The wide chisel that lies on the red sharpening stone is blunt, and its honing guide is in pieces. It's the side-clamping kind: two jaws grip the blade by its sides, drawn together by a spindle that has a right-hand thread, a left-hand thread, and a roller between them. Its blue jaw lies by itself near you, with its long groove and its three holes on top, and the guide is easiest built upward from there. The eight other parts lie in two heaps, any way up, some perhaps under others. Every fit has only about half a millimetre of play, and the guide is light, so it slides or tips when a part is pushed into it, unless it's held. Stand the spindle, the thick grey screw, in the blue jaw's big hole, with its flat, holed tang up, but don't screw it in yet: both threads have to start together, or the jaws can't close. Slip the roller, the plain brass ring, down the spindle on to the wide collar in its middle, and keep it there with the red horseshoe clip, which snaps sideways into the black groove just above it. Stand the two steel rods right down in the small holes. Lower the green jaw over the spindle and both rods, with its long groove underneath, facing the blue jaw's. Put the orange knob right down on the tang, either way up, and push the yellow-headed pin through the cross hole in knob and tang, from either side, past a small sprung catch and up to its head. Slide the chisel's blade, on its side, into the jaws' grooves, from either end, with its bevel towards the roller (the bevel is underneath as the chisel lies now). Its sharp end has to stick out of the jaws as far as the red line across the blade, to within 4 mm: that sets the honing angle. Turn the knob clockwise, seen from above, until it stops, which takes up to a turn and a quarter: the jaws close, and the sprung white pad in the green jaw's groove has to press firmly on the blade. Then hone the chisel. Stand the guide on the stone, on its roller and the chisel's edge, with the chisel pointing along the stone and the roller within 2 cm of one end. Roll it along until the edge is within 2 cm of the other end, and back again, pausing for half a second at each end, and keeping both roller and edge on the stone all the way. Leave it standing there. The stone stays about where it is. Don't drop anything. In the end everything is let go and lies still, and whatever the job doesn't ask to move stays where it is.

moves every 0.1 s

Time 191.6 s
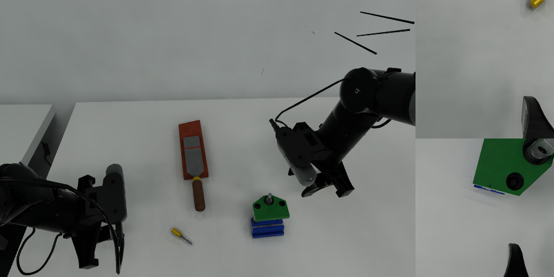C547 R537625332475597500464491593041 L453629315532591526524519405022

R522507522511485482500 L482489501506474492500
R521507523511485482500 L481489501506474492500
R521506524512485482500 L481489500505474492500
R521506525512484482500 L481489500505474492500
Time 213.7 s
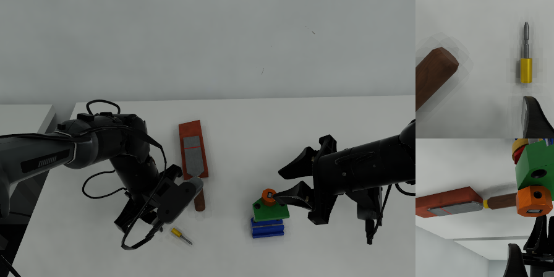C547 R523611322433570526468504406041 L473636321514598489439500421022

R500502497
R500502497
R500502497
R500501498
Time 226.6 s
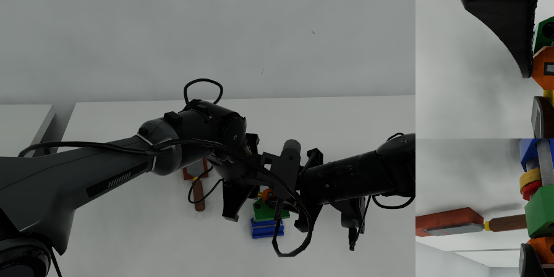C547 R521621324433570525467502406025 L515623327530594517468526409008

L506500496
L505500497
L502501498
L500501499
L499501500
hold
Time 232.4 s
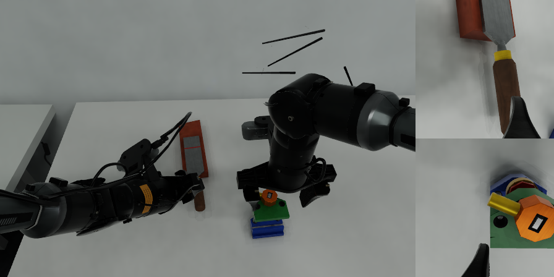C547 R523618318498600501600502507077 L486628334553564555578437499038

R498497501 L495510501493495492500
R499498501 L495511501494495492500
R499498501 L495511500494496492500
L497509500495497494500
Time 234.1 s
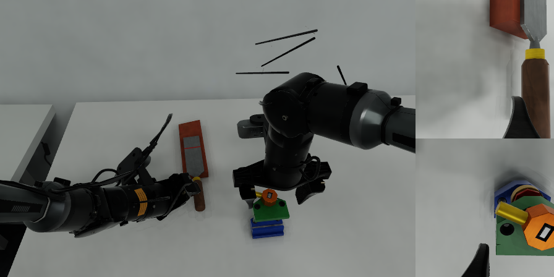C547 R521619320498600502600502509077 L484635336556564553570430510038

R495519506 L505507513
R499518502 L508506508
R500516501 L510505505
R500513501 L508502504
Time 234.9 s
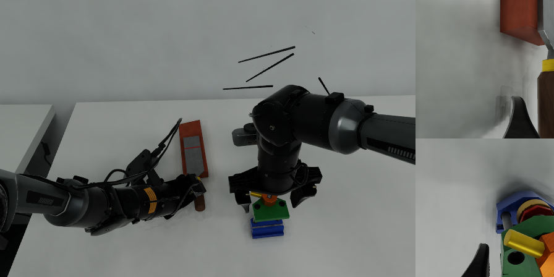C547 R521625322500600501600500509077 L487640339555564553571430510038

R502514499 L509501503
R502512499 L507499503
R501509498 L505498503
R501508498 L504497503
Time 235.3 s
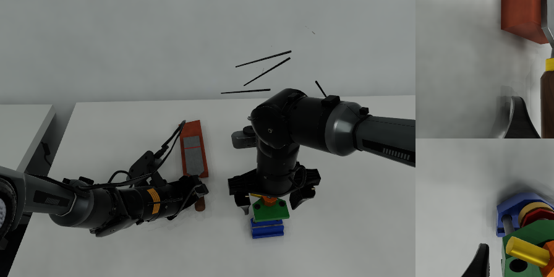C547 R521627322501600500600499509077 L488641339555564553571430510038

R501508498 L504497502
R502508499 L504496502
R501506499 L503497502
R501504499 L502498501
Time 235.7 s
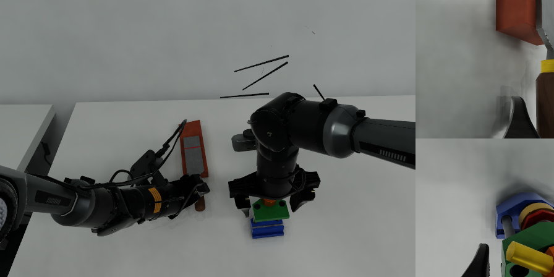C547 R521628321501600500600499509077 L489640339556564553570430510038

hold
hold
R500500500500501500460 L500500500501500500461
R500500500500501500460 L500500500501500500461
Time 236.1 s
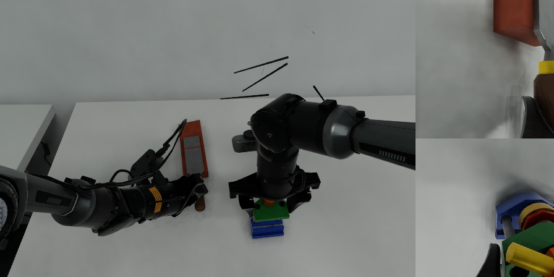C547 R521629321501600500600499509062 L489640340556563554570430510023

R500500500500500500460 L500500500500500500476
R500500500500500500460 L500500499500500500480
R500500500500500500460 L500500499500500500480
R500500500500500500460 L500500499500501500480
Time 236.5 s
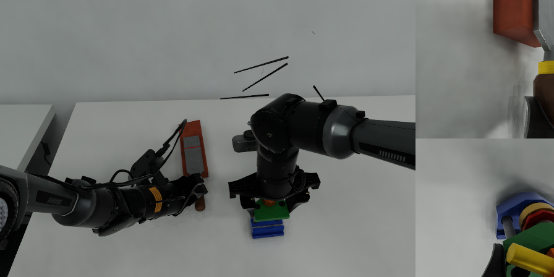C547 R521629321501600500600499508060 L489640340556563554570429510021

hold
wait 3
L496485499501501501490
L493471499502502503490
L483468497506507508490
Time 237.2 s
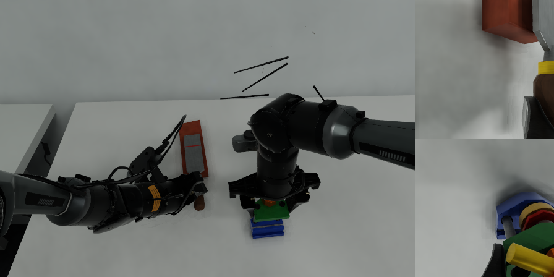C547 R521629321501600500600499508060 L488636339556564553571430508021

L473472497510510512490
L470482496513512516490
L472489494513513517490
L477493494514514518490
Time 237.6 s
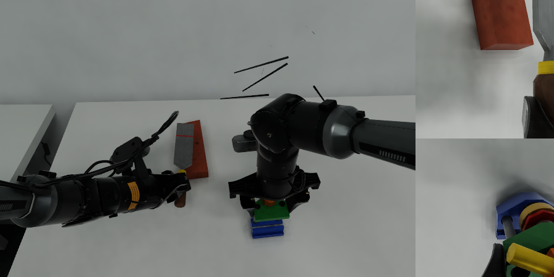C547 R521629321501600500600499508060 L480630337554565553581442489021

L480494494514514518490
L483495494515514517490
L484496494515514517490
L485496494515514517490
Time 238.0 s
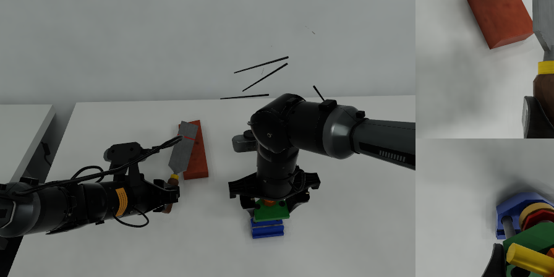C547 R521629321501600500600499508060 L476630334552567553585460467021

L486496494515513517490
L486496495514512517490
L486496495514512516490
L486496495514512516490
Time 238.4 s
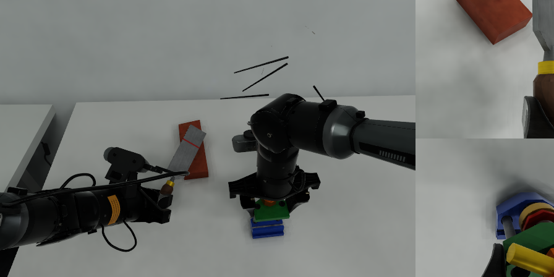C547 R521629321501600500600499508060 L472630331549568554583482448021

L487496495515512516490
L487496495515512516490
L488496495514512516490
L489496495514512516490
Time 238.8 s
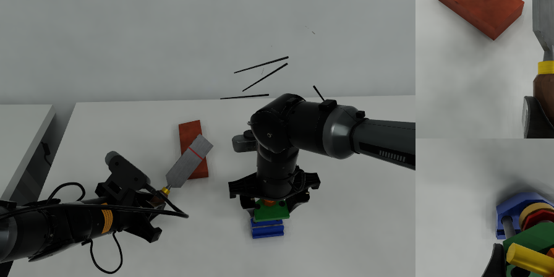C547 R521629321501600500600499508060 L469630328546568556574505433021

L491496494514512516490
L491496493514512516490
L491496493513512515490
L492496494513512515490
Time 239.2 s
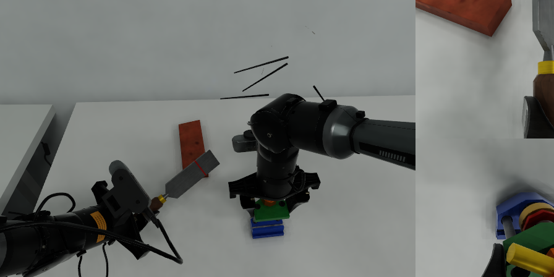C547 R521629321501600500600499508060 L467629325544568559559528424021

L493496494513512515490
L494496494514512515490
L494496494514512514490
L497497493514512514490
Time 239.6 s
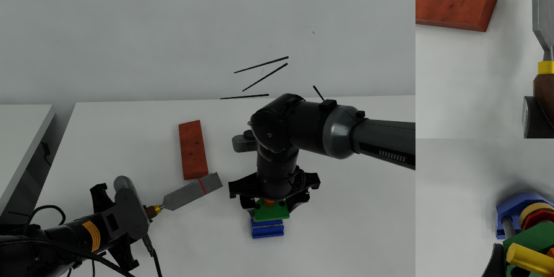C547 R521629321501600500600499508060 L465630321541568561539547421021

L500499493514513513490
L505503493515513513490
L509507493515513513490
L512509494512510512490
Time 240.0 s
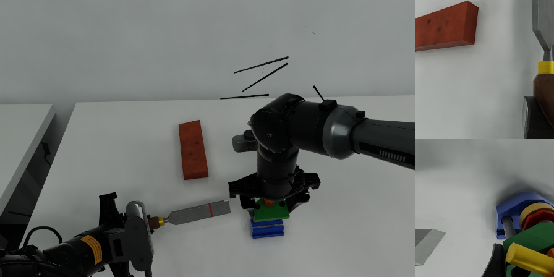C547 R521629321501600500600499508060 L467632318541565564516564425021

L511509496509506509490
L510507499507504506490
L508506500505502504490
L505503500504501502490
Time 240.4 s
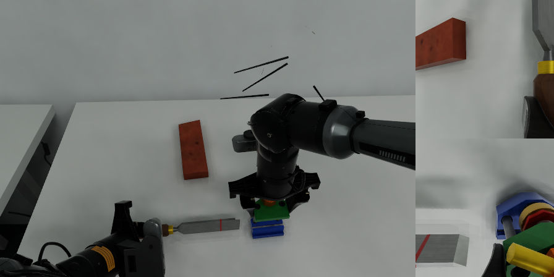C547 R521629321501600500600499508060 L470635317540564565504570429021

L505501501
L506501502
L507501502500498498490
L508500503500497498490
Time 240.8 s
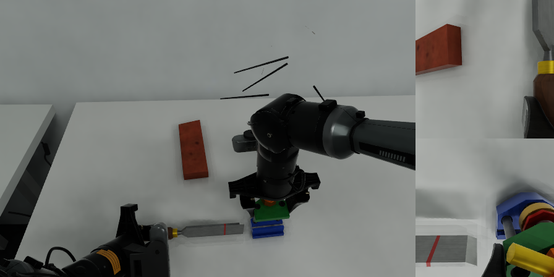C547 R521629321501600500600499508060 L472636316540564565503570429021

L507498505501497498490
L505497506501497498490
L502497506501498498490
L502497505501498498490
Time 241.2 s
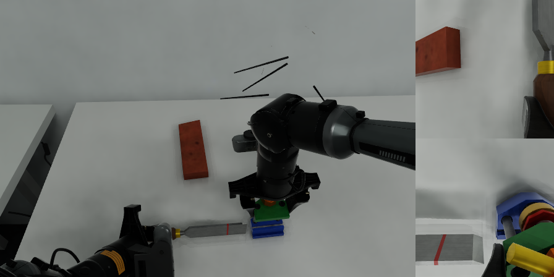C547 R521629321501600500600499508060 L473636316540564566503570429021

L502497505501498498490
L502497505501498498490
L501497505
L501497503
L500498502
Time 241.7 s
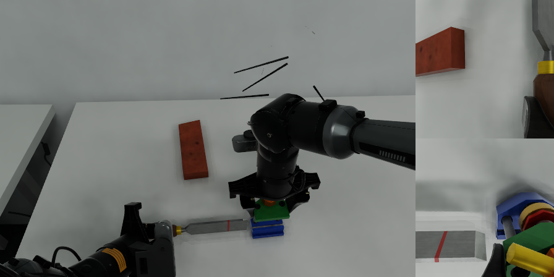C547 R521629321501600500600499508060 L473636317540563567505571430021

hold
hold
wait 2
L502500500
L504501501500500499490
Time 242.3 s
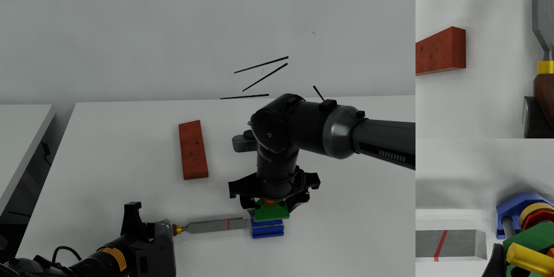C547 R521629321501600500600499508060 L474635317540563567506571430021

L506502501
L506502501501501499490
L506502500
L506502500
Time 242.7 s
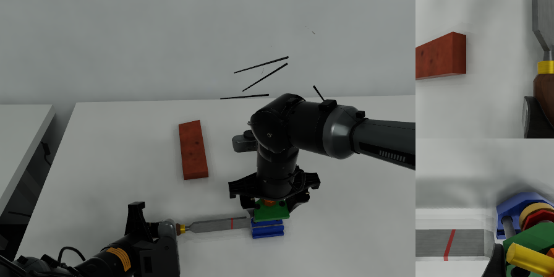C547 R521629321501600500600499508060 L475636318541562567507571430021

L506503500
L505503500
L505503500
L505503500
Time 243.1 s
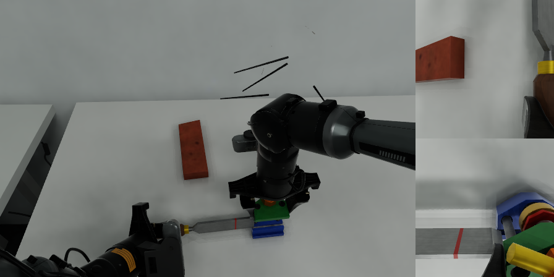C547 R521629321501600500600499508060 L477637318541562567507571430021

L507502500
L508501500
L507501500
L507501501
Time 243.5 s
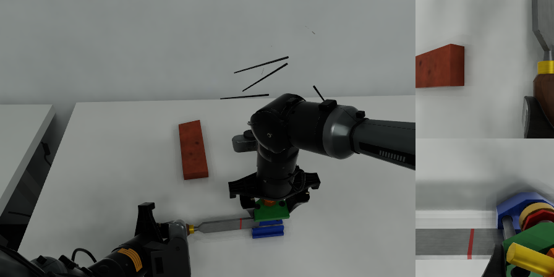C547 R521629321501600500600499508060 L479637318541562567507571430021

L507501500
L506501500
L503502500
L500503499
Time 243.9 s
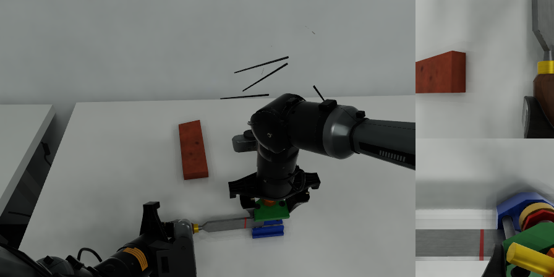C547 R521629321501600500600499508060 L481636318541561567507572431021

L499503499
L499502499
L499502499
L500502499
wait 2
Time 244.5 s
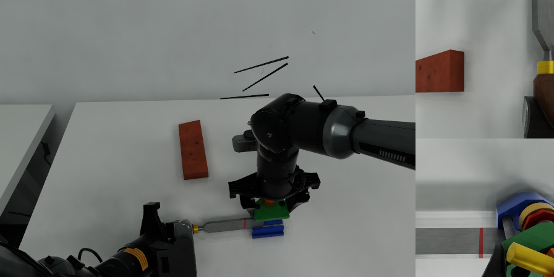C547 R521629321501600500600499508060 L481637318541562567506572430021

hold
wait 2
L508500501
L517500502
L523500502
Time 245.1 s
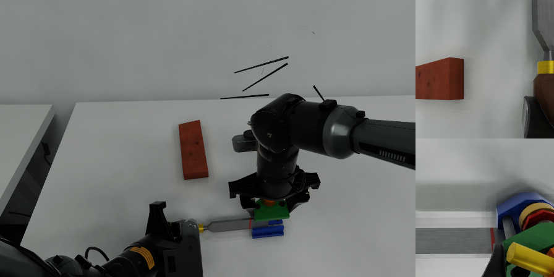C547 R521629321501600500600499508060 L485637318541562567506572430021

L524500502
L523500502499500500490
L522500502
L515500501
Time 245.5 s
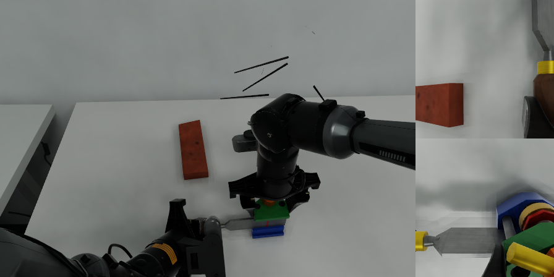C547 R521629321501600500600499508060 L492637319541562567506571430021

L513500501
L511500501
L511500501
L510499501
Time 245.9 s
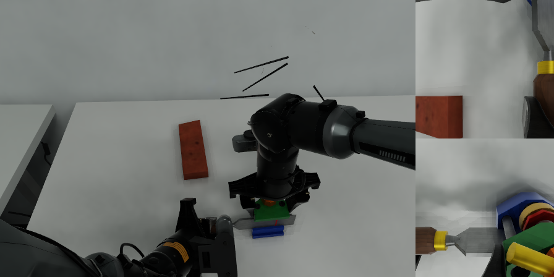C547 R521629321501600500600499508060 L496637319541562567506571430021

L506500500
L506500500
L507500500
L508499501
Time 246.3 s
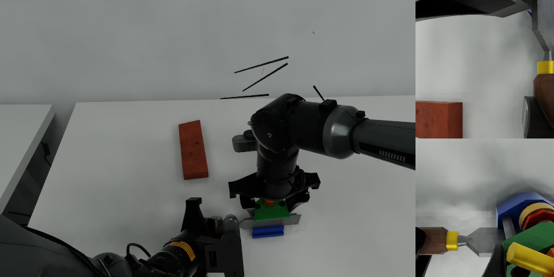C547 R521629321501600500600499508060 L499637320541562567506571430021

L506499501
L503500500
L502500500
hold
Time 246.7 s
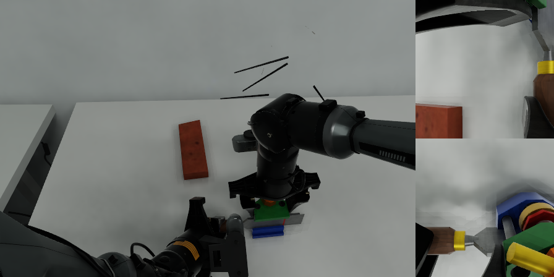C547 R521629321501600500600499508060 L500637320541562567506571430021

hold
hold
hold
R500500500500500500514
R500500500500500500511
